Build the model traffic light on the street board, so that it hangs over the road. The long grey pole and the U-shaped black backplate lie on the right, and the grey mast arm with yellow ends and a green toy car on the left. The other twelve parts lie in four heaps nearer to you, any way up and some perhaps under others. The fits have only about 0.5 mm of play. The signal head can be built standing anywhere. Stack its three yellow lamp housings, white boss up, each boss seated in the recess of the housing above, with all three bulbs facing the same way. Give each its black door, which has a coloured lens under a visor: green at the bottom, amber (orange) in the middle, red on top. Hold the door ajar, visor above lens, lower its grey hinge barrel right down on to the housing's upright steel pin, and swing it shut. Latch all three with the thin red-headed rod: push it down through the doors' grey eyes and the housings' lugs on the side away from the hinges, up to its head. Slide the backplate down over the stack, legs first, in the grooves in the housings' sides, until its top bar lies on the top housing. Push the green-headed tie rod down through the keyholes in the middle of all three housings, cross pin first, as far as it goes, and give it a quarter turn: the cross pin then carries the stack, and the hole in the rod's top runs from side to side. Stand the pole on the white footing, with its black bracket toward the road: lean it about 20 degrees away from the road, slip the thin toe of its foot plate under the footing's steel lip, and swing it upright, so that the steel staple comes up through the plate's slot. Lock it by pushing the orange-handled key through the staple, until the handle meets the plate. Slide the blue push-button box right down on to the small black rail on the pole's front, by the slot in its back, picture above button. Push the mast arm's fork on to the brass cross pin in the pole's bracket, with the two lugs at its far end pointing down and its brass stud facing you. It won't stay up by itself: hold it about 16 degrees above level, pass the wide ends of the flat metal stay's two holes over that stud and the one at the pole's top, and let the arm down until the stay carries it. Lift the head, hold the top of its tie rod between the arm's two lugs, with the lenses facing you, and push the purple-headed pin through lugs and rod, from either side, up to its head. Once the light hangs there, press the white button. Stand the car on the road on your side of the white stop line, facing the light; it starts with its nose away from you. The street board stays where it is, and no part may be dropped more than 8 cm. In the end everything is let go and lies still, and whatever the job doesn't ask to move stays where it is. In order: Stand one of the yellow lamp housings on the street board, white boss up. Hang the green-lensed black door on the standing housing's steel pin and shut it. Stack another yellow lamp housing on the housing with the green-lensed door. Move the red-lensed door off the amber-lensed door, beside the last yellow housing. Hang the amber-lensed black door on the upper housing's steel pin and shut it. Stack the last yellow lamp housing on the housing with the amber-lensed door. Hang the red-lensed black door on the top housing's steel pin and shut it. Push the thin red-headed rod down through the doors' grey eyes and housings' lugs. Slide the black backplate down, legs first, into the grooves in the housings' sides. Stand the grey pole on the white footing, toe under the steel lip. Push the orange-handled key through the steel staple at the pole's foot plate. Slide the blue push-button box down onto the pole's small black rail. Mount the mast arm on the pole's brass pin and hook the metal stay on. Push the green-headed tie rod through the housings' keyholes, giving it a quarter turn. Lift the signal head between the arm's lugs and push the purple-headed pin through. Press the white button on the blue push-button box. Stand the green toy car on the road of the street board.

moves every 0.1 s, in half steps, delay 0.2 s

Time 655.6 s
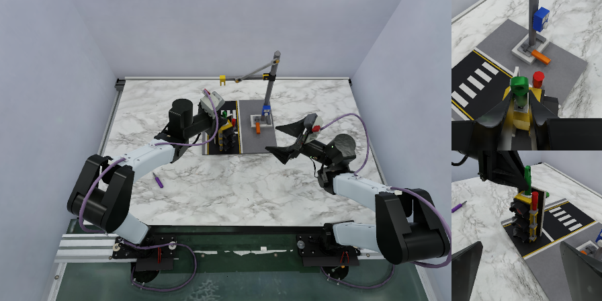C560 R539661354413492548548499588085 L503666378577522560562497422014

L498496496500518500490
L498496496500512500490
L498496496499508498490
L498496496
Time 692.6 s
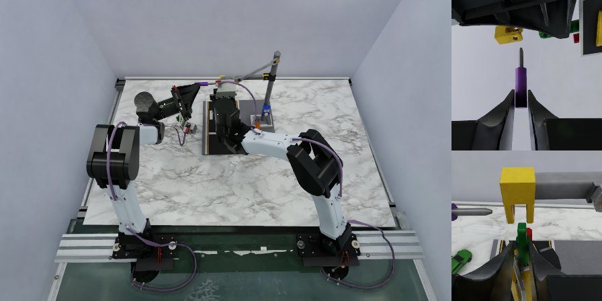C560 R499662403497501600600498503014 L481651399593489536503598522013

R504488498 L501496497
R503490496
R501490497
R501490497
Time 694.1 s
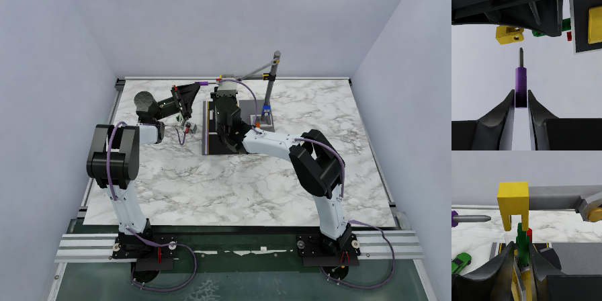C560 R500660403498500600600499502014 L481650399593489535502597523013

R499502494500502500490
R497496486501502502490
R500498478501506502490
R502498468501508502490
R503498461504512503490
R508500456504512503490
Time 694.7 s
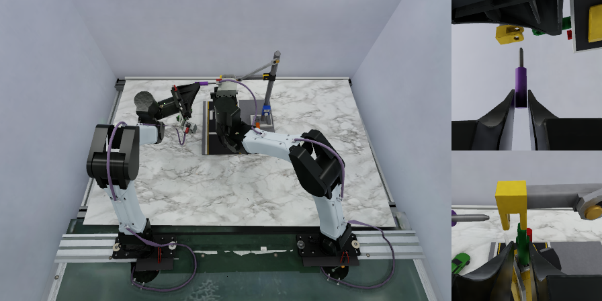C560 R500660402500500600600499500014 L481650399593489535502597523013

R513504454504514503490
R518510455500516500490
R521512456500516500490
R521514456500516500490
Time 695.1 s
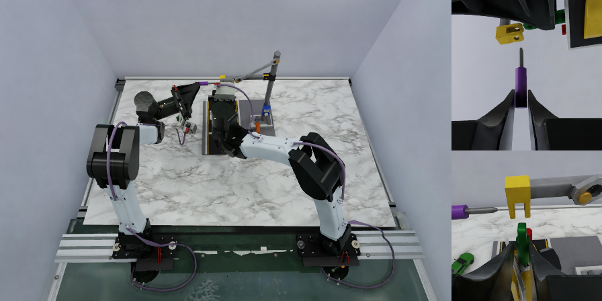C560 R499658397505498600600501495014 L481650399593489535502597523013

R520516455499516498490
R520518455499516498490
R518518455499514498490
R518520455498514496490
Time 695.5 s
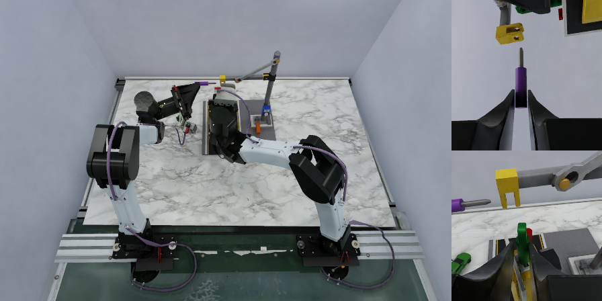C560 R501657392513497599599503487014 L481650399593489535502597523013

R518520455498514496490
R518522455498514496490
R518526455497514495490
R517532456497514495490
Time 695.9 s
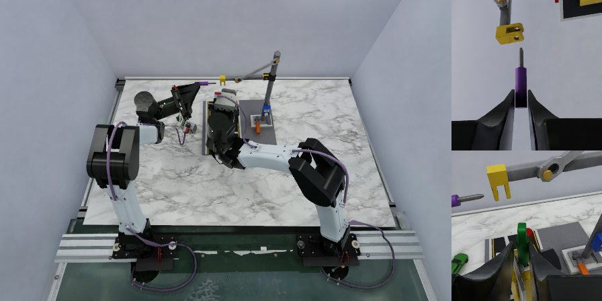C560 R503656387520496598598505480014 L481650399593489535502597523013

R515540462497512493490
R515550466497510493490
R510560475493506490490
R507568483492502488490
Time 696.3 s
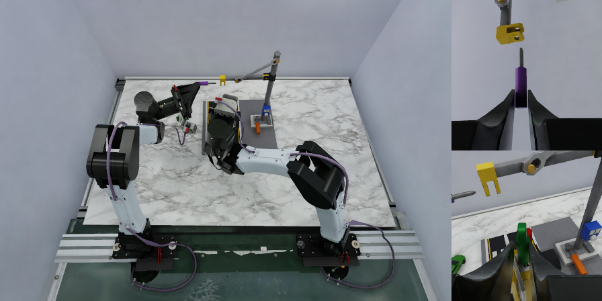C560 R504656382527495596596508473014 L481650399593489535502597523013

R503572488491500486490
R499576489491496486490
R496574491492496484490
R494572492491494482490
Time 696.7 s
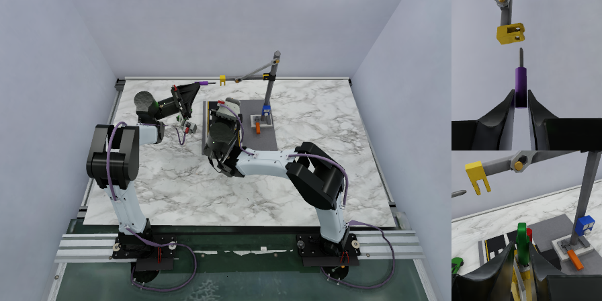C560 R506656381531495595595511470014 L481650399593489535502597523013

R492570493489494483490
R490574494489494481490
R490576494488494479490
R490576494488494479490
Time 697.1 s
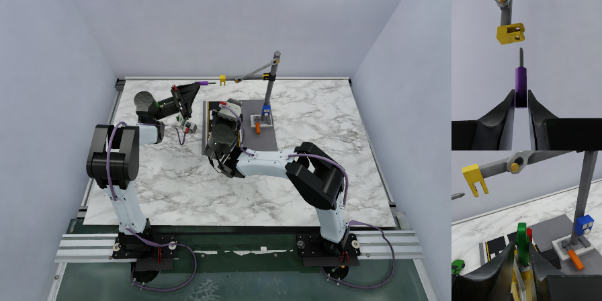C560 R506656381531494595595513470014 L481650399593489535502597523013

R490570494489494481490
R490556498490494485490
R491532500495496489490
R495506503
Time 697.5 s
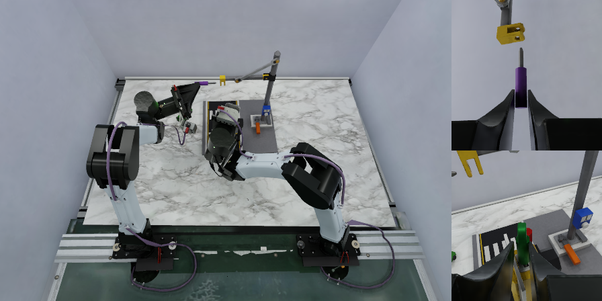C560 R506665380530496595595504471014 L481650399593489535502597523013

R496506502
R499506503
R499506503
R501506502
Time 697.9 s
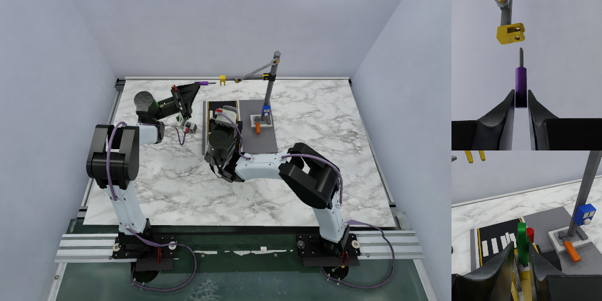C560 R505665380528496596596504472014 L481650399593489535502597523013

R501506502
R501506502
R501506502
R503506501
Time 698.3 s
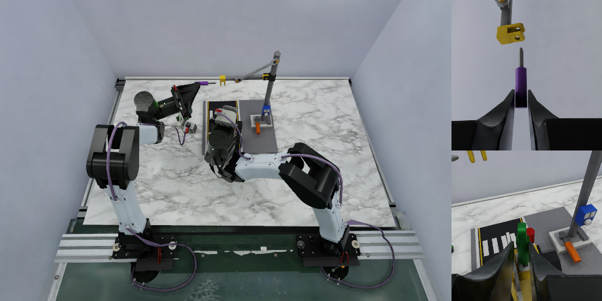C560 R505665380528496596596503473014 L481650399593489535502597523013

R503504501
R503504501
R502504499
R497504504498494496490
R492502506500488496490
R486504507499480494490
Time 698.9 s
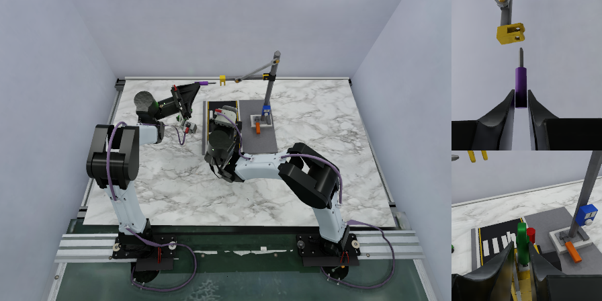C560 R505665380527496596596503473014 L481650399593489535502597523013

R483504506499474494490
R486504503500468496490
R490502498499464498490
R492502497499460498490
